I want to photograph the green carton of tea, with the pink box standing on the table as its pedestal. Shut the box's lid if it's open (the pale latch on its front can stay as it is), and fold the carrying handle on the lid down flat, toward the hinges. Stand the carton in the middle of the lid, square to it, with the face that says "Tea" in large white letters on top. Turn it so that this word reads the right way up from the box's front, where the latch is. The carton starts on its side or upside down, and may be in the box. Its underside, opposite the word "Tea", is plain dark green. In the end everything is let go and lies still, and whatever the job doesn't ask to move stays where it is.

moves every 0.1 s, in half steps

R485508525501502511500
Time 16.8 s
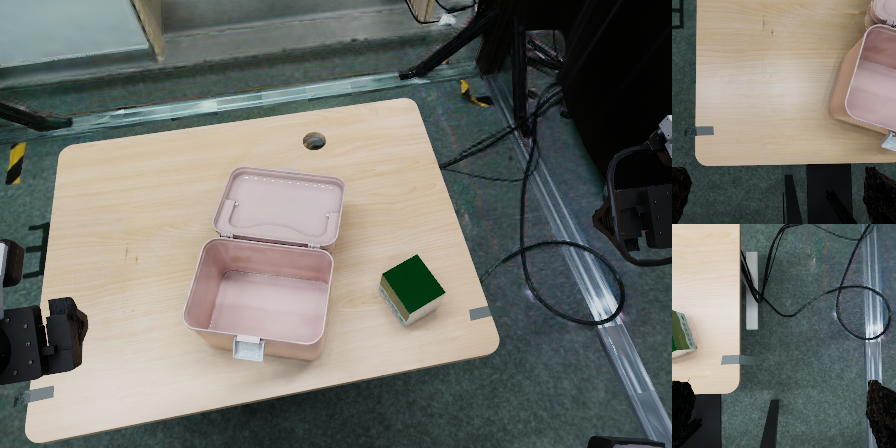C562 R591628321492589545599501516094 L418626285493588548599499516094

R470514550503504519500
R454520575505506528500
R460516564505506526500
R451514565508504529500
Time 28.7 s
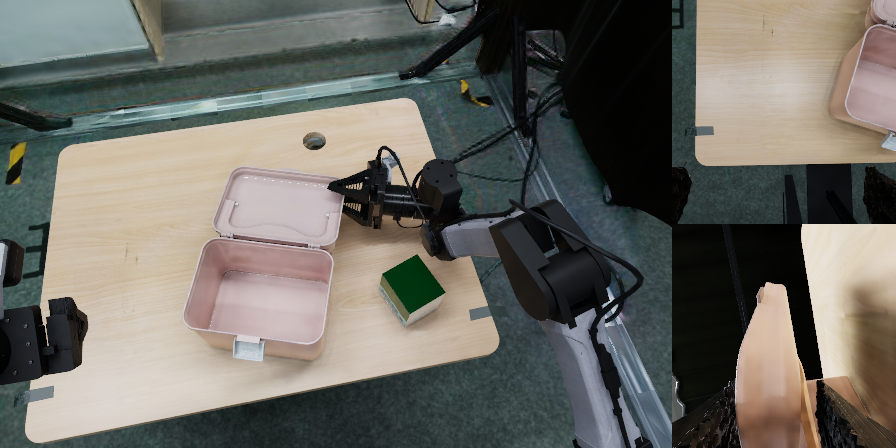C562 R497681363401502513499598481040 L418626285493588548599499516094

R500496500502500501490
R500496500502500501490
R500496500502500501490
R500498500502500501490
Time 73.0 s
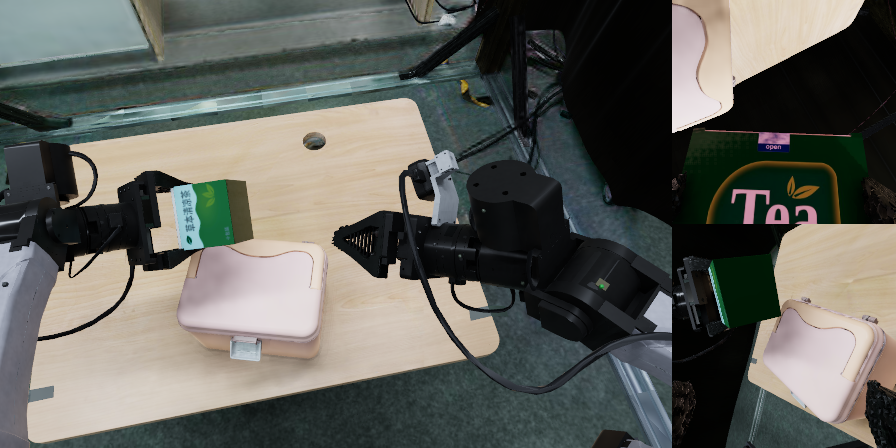C562 R506625312419547534557575533093 L454643328574552543485451586077

R516500486504492499500 L517506490529518552500
R510502488504492499500 L515506492531518554500
R509500490504492499500 L512508493531518554500
R509496490504492501500 L510510492530518556500
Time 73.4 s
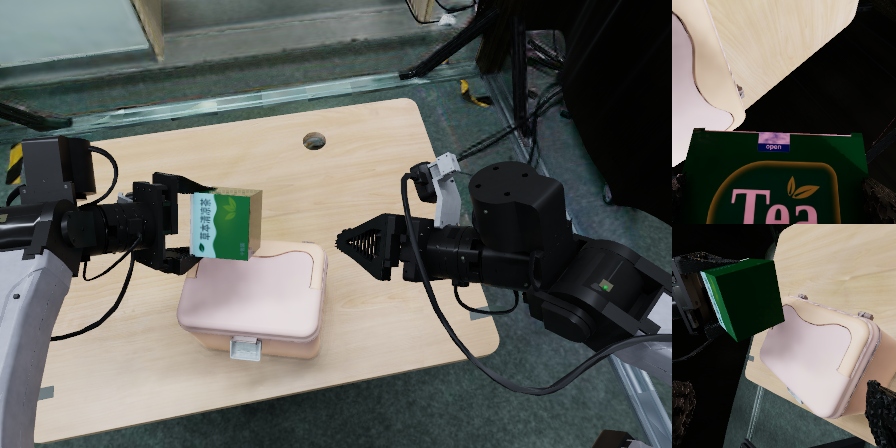C562 R507626311419549534558574533093 L458641327567560544505438578077

R509494490506492502500 L508516494530518556500
R507494491506492502500 L508518494530516556500
R507492491506492502500 L506522493530516556500
R508492492505492504500 L503524497532516557500
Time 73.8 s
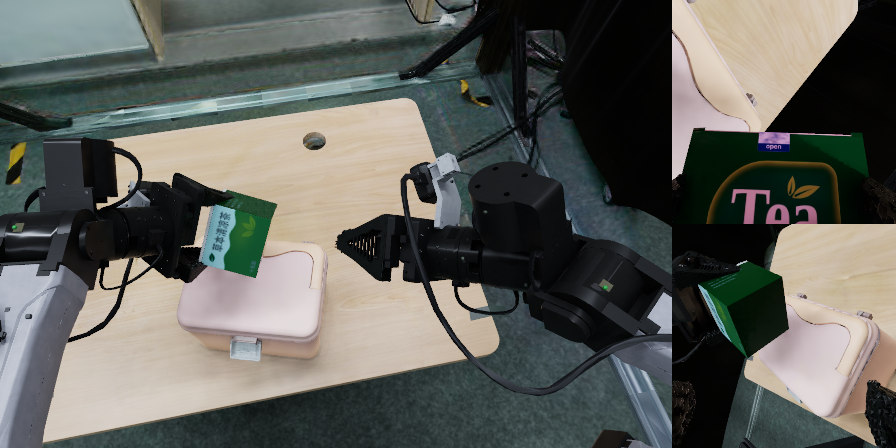C562 R507626311419549533559574533093 L462641324558567545529430566077

R507492491505492504500 L499520504534518557500
R507492491505492504500 L496514507536518558500
R508492492505492504500 L493508509536516558500
R508492492505492504500 L492506506535516560500
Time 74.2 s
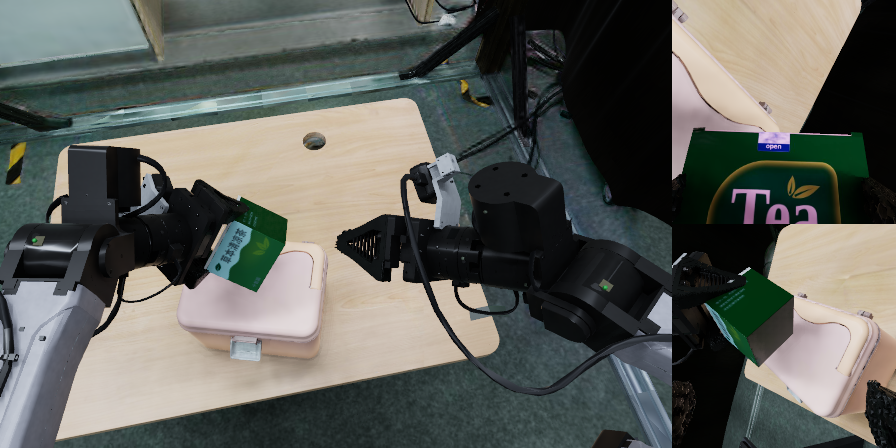C562 R507626311419549533558574533093 L465641322549572548551431551077

R508492492506492502500 L490502508535516560500
R508492492506494502500 L487502509535516560500
R508492492506494502500 L487502509535516560500
R508492492505494504500 L487502509535516560500
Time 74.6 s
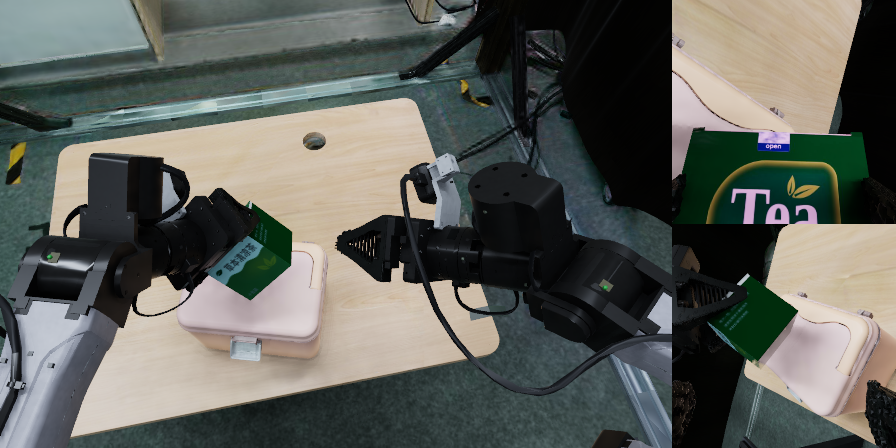C562 R507626311419549533559574534093 L467641320539575553571439535077

R508492492505494504500 L487500511537516560500
R508492494505494504500 L486498513538516558500
R508490494505494504500 L484498512540516559500
R508490492505494504500 L484496514540514559500
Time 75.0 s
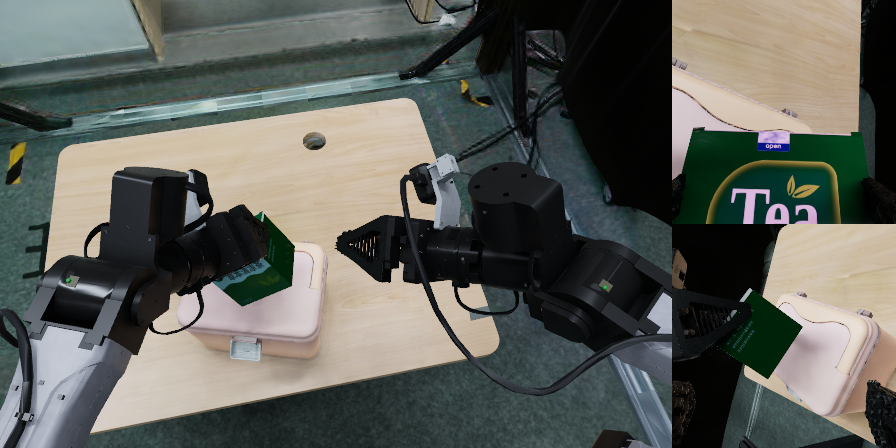C562 R507627311419549533559574533093 L468641318531576558586452517077

R508490494505494504500 L486496515540514559500
R508490494505494504500 L485496517542514559500
R508490494505494504500 L483498518540512557500
R508490494505494504500 L481498517538510556500
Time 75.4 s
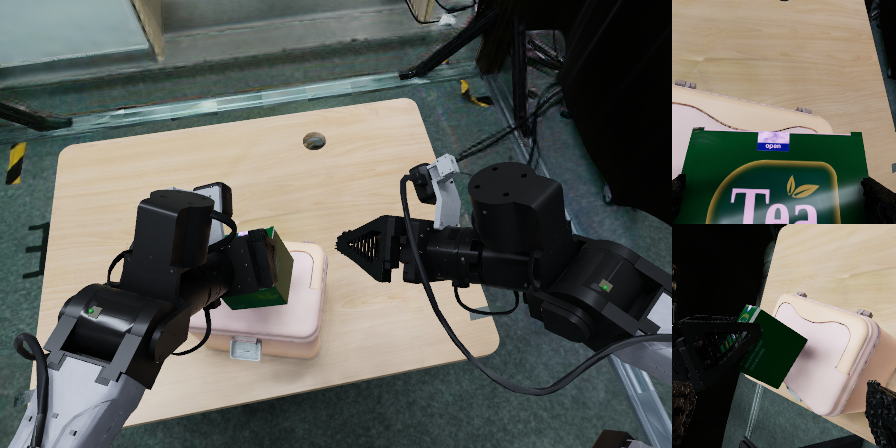C562 R507627311419549533559574533093 L469642316522574564596471500077

R508490494505494504500 L480494521535504547500
R506490493505494504500 L480492519535502545500
R504488493505494504500 L479492517533502545500
R502488494505496504500 L479492515532500542500
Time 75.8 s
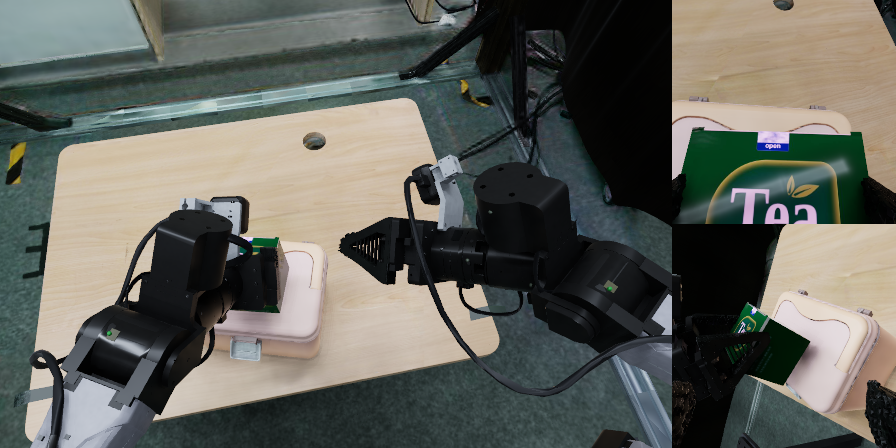C562 R508626310419549532558574535093 L470644315516571569599488490077

R501492496 L479488517528496533500
R501492498 L478484521525492523500
R500492500 L479482523520490516500
R500490500 L481484522519490514500
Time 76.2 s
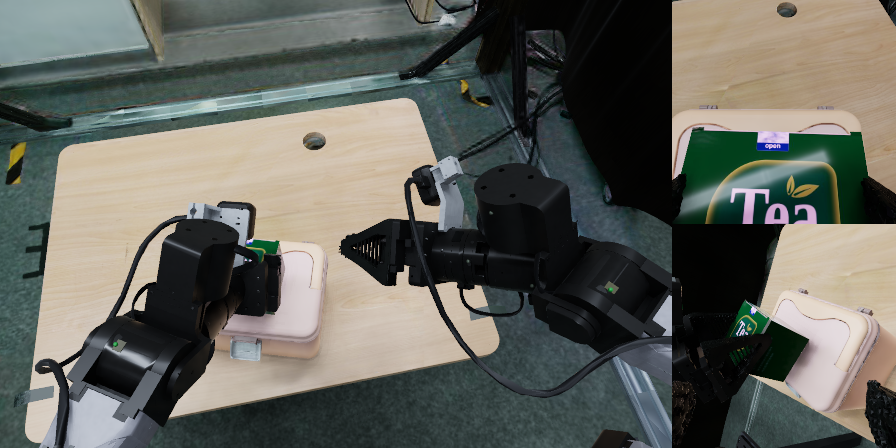C562 R508627310419549531558574535093 L469644315513569571599495487077

R500490500 L482486520518490511500
R500490500 L482486520518490511500
R500490500 L483488518516490511500
R500490500 L483488518516490511500
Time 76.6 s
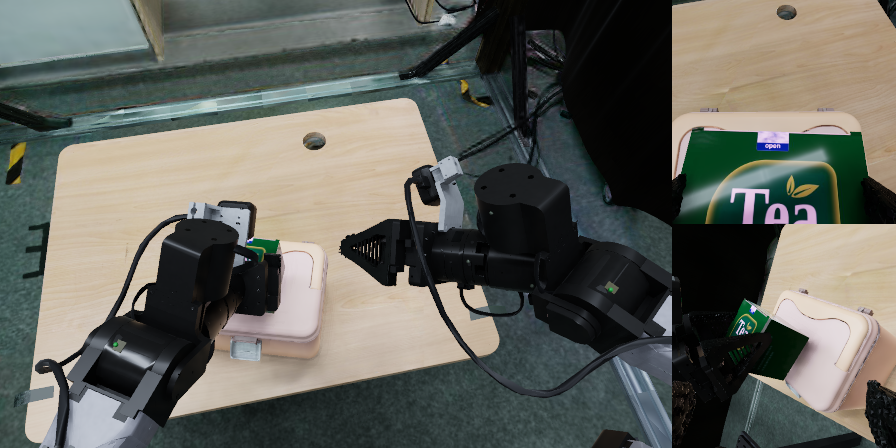C562 R508627310418549531558574536093 L469643315513568572599496487077

R500490500 L483488518516490511500
R500492500 L483488518516488511500
R499494502 L483488518516488511500
R498496501 L483488518516488511500
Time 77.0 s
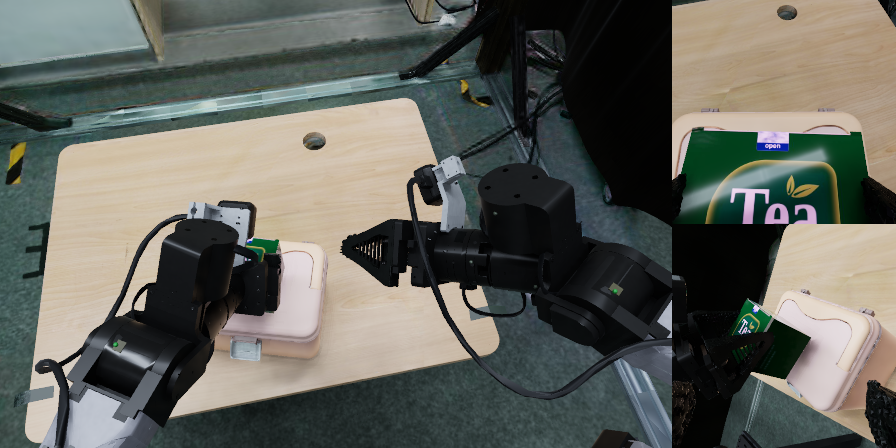C562 R508626309418548531557574536093 L469643315512568572599496487077

R497498503 L483488518516490511500
R497498503 L483488518514490508500
R497498503 L484488519514490508500
R497498503 L485488517514490508500
R497496503 L485488517514490508500
R498498501 L483488518514490508500
L484488519514490508500
L485488517514490508500
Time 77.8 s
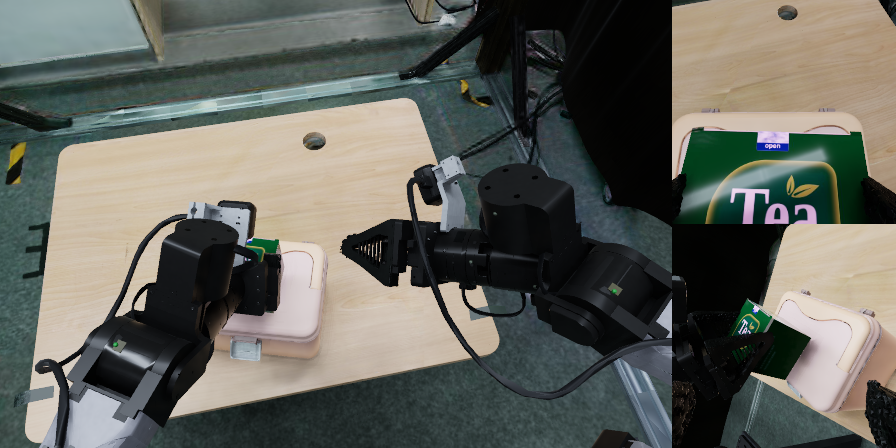C562 R508626309418548531557574537093 L469643315512568572599496487077

L485488517514490508500
R499496502 L483488516514490508500
L483488516514490508500
L485488517514490508500
L485488517514490508500
L489498526512488510500
L494508536512488510500
L494520536512488510500
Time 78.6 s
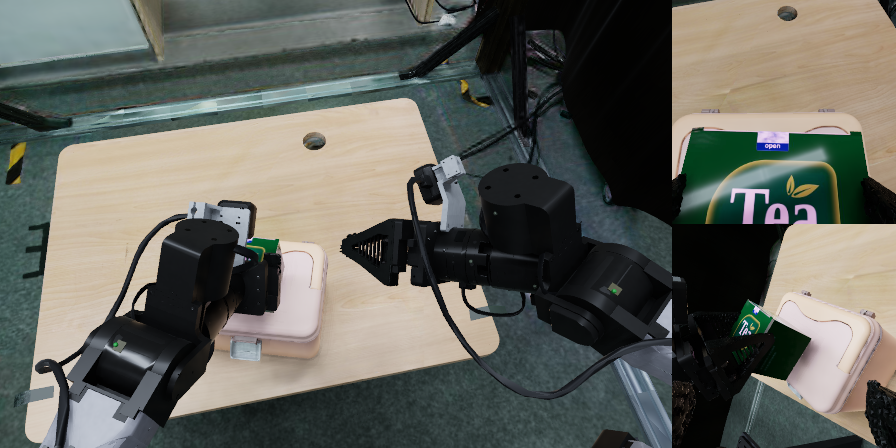C562 R508626310418547532557574537093 L469643315512568572599496487077

L494530536510488509500
L491538531509488511500
L488532528509488511500
L488528528509488511500
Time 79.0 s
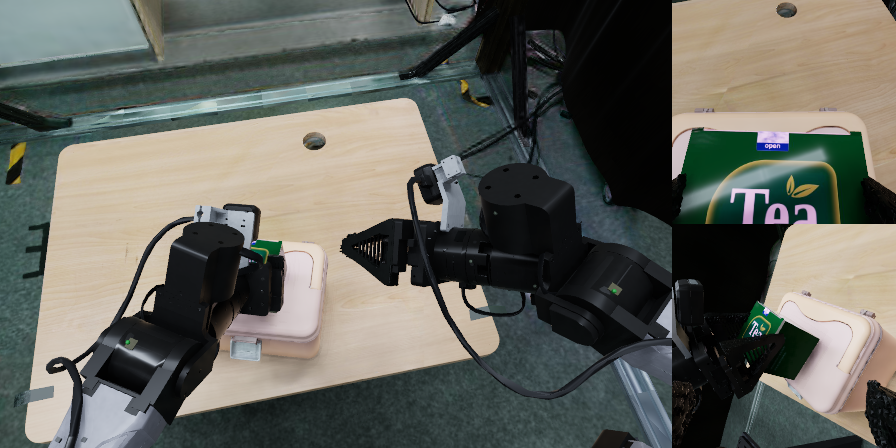C562 R508626310418547532557574537093 L470647316512568572599496487077

L488524528510488509500
L488526528510488509500
L487530525509488511500
L487532525509488511500
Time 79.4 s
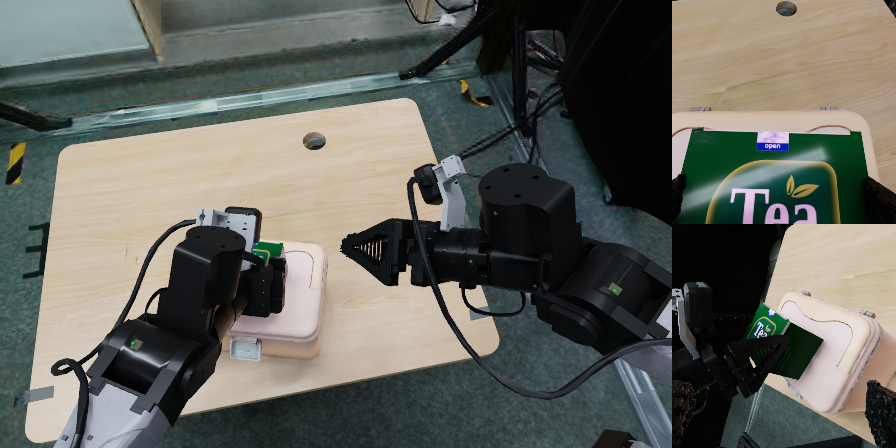C562 R508626310418547532557574537093 L470649316512568572599496487077

L487526525509488511500
L487520525509488511500
L487514525509488511500
L487516523508488510500
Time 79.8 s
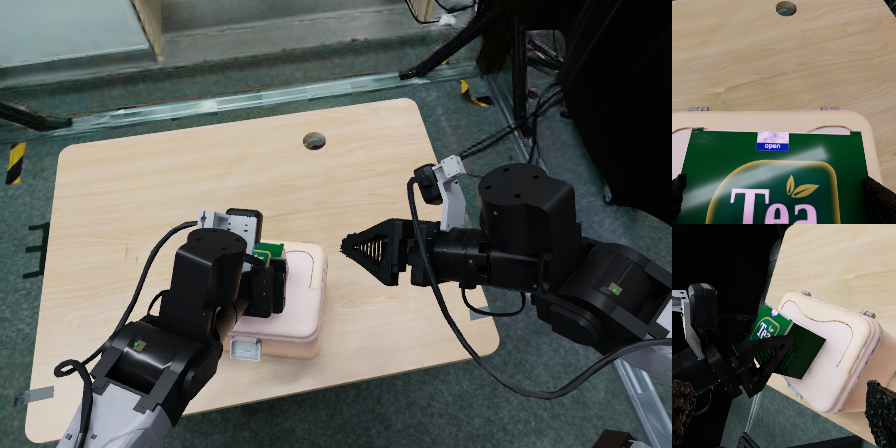C562 R508626310418547532557574537093 L470650317513567573599496487077

L485516523508488510500
L485516523508488510500
L485516523508488510500
L485516523508488510500
L486516521508488510500
L486514519508490510500
L486512513504490509500
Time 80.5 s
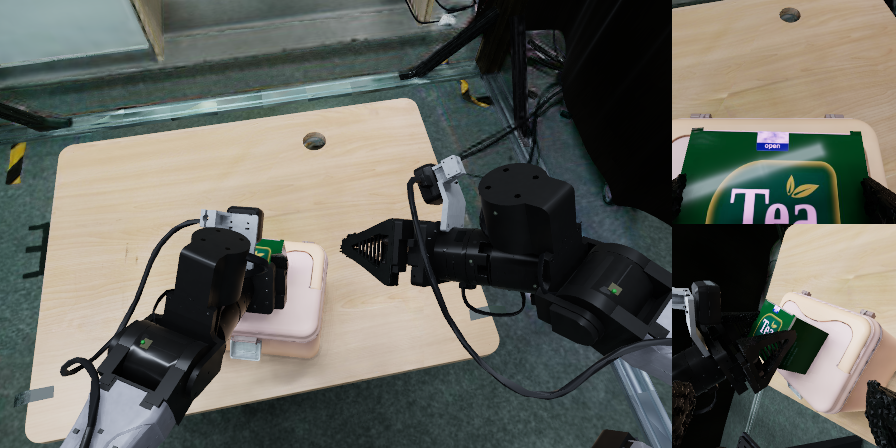C562 R508626310418547532557574537093 L470650318511565575599497488077

L487512509502492509500
L488512507502492507500
L488512507502492507500
L488512507502492507500
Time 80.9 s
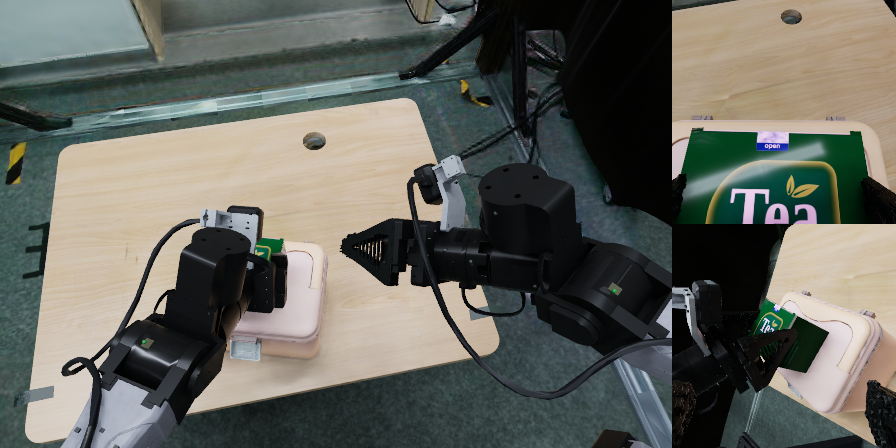C562 R508626310418547532557574537093 L470650319510565575599498489077

L488512505500492508500
L488512505500494508500
L488512505500494508517
L488512505500494508517
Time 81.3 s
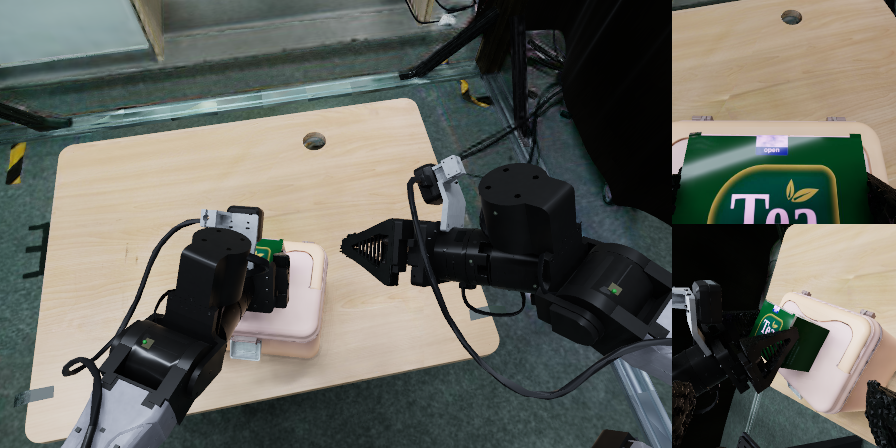C562 R508626310418547532557574537093 L470650319510565575599498489083

L488512505500492506511
L488512505500492506500
L491510504500494506500
L491508502500496506500
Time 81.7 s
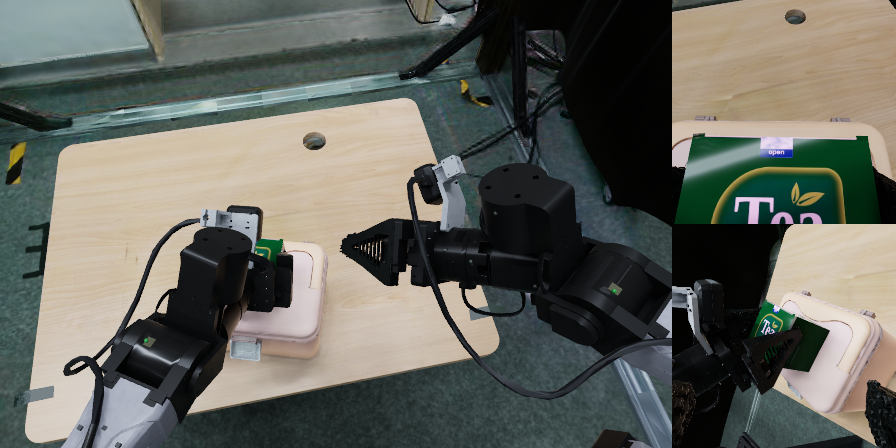C562 R508626310418547532557574537093 L469651319509565575599499490093

L493506502500496506500
L493502502501496504500
L493488502501496504500
L494474500501496504500
L492448500501496504500
L492424498501496504500
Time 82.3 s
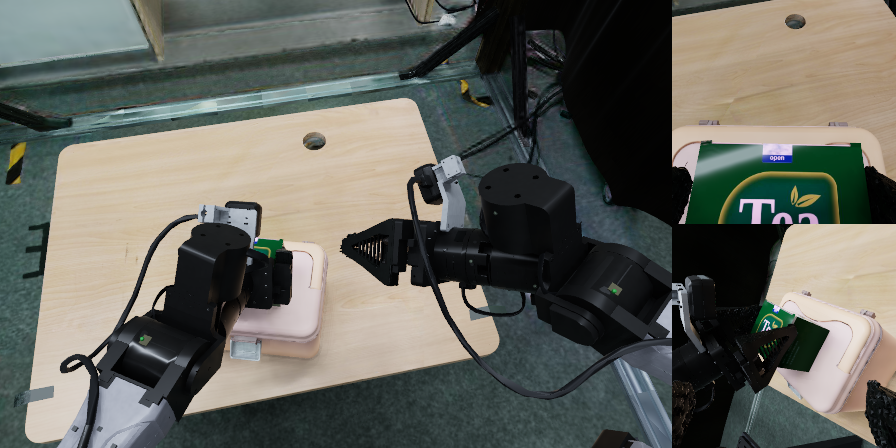C562 R508626310418547532557574537093 L469646320509564576599498490093

L493414494499496504500
L491422489496496507500
L489430474492496508500
L486434461489496509500
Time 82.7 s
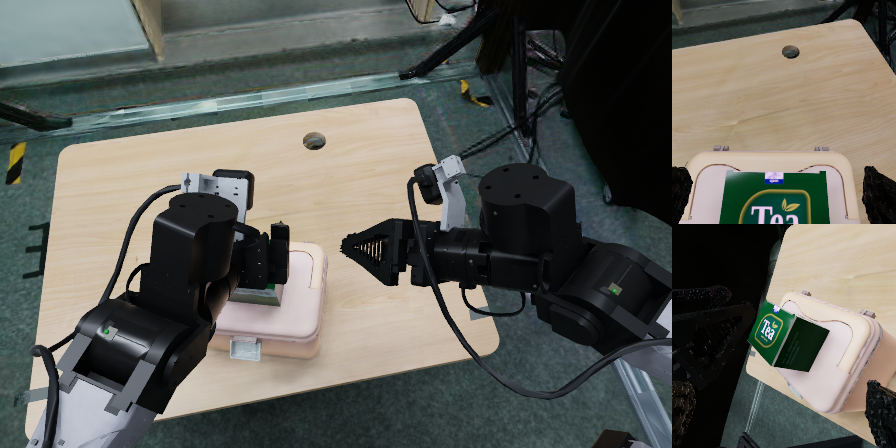C562 R508626310418547532557574537093 L470630320510561579599498489093

L483432433487496509500
L481430412490494508500
L480458424490494508500
L474476443492492506500
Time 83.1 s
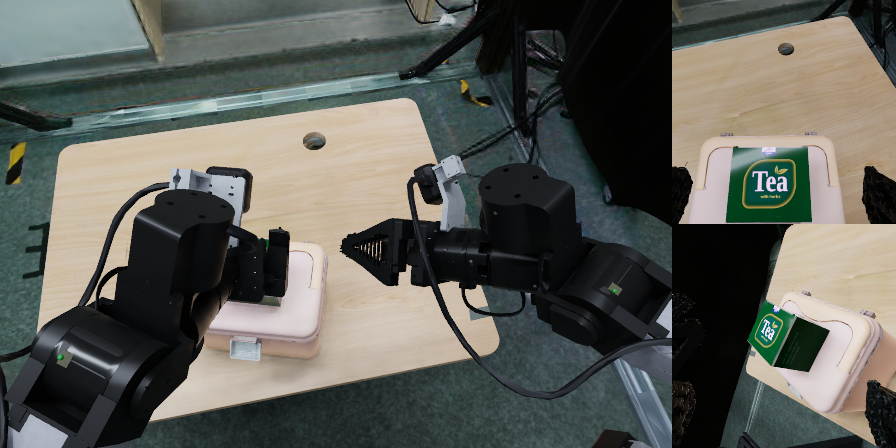C562 R508626310418547532557574537093 L471621312510564577599499487093

L472488465495490505500
L477492479497492503500
L480488482499492502500
L481484486501492502500
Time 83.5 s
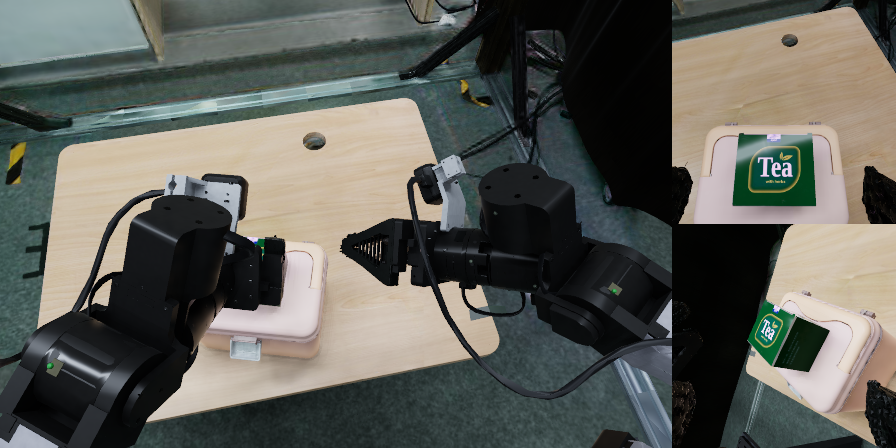C562 R508626310418547532557574537093 L470622310509566575599500488093

L483484487501492502500
L483482487501492502500
L483482487502494501500
L485482487504494501500
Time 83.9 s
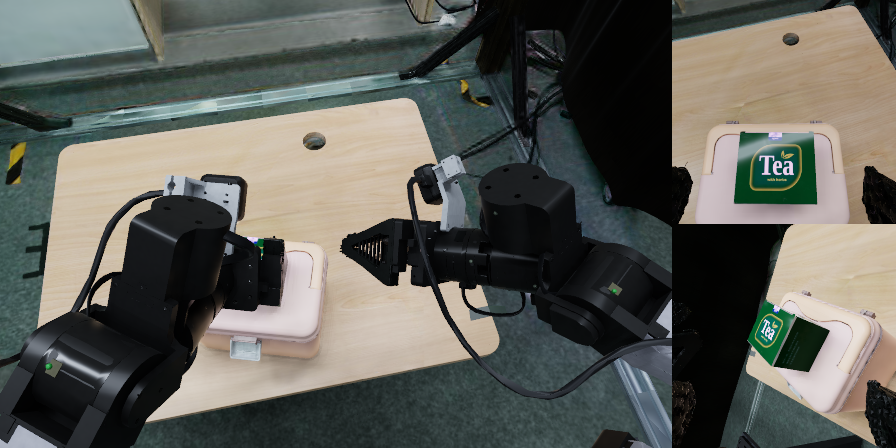C562 R508626310418547532557574537093 L470622310508566575599500489093

L485482487504494501500
L484482489504494501500
L484484489504494501500
L484482489504494501500
L484482489504494501500
L485482487504494501500
L484482489504494501500
L484484489504494501500
L484482489504494501500
L484482489504494501500
L484482489504494501500
L484482489504494501500
L484482489504494501500
L487484488502494501500
L488484490
L491488493
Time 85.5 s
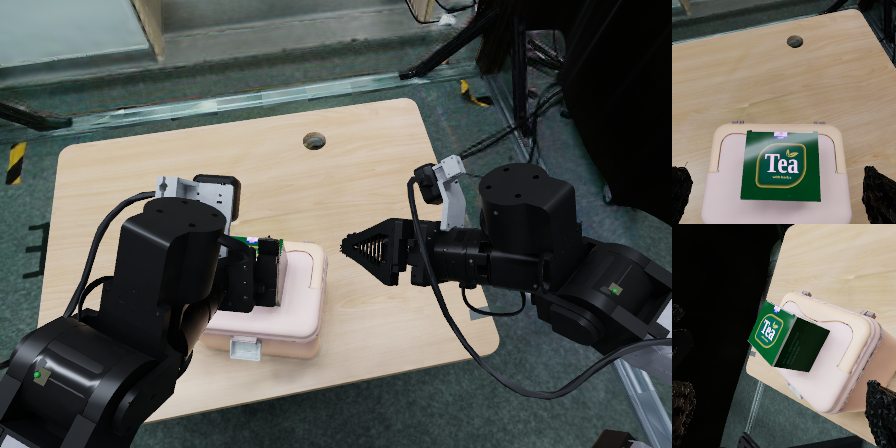C562 R508626310418547532557574537093 L468620309507565576600501491093

L495496495
L495498496
L497498497
L497498497
L497498497
L497498497
L497498497
L497498497
L497498497
L499496498
hold
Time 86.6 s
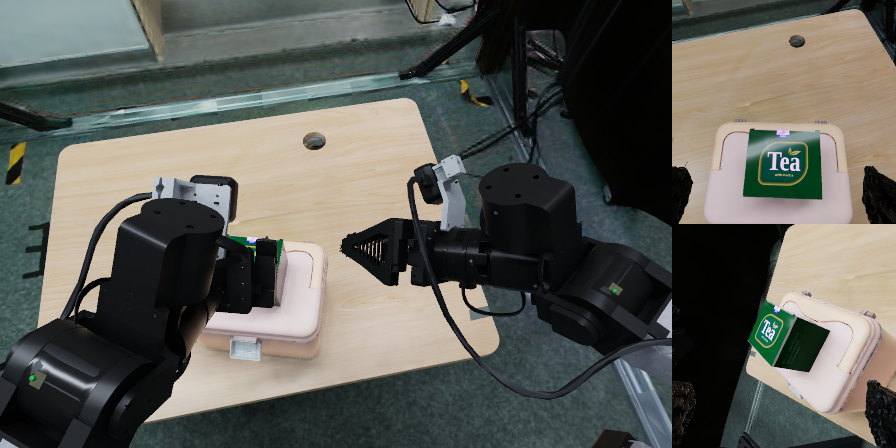C562 R508626310418547532557574537093 L468620308506565575600501491093

hold
hold
hold
hold
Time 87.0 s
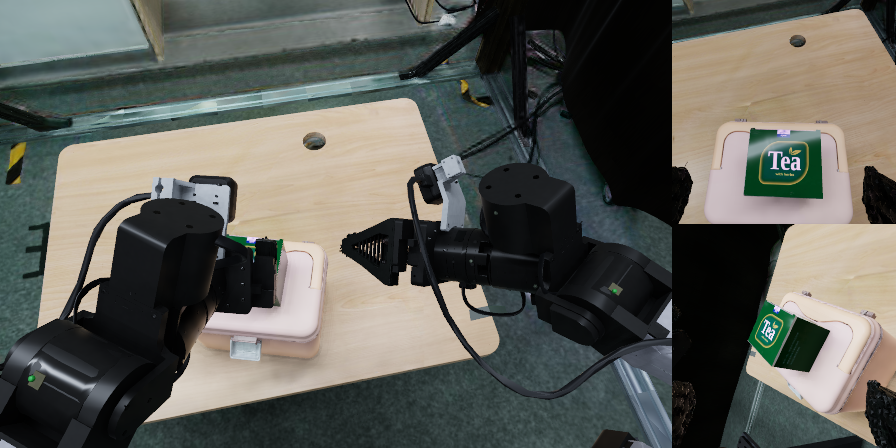C562 R508626310418547532557574537093 L468620308506565575600501492093

done
